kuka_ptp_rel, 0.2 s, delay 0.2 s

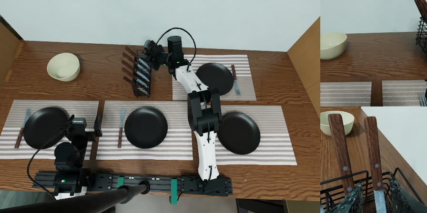R joints 17 137 108 2 -48 -30, 566 41 173, 37 88 -31, 93 -34 15, 26. L joints 1 3 2 -8 -1 3, 243 258 172, 98 5 -17, 4 -100 -7, 92. Camera 22 -50 861, 38 0 -92, 3 -100 1

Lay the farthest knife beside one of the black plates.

R: PTP_REL {A1 -0.04, A2 0.10, A3 0.02, A4 0.30, A5 -0.17, A6 -0.07}
R: GRIP(25.8)
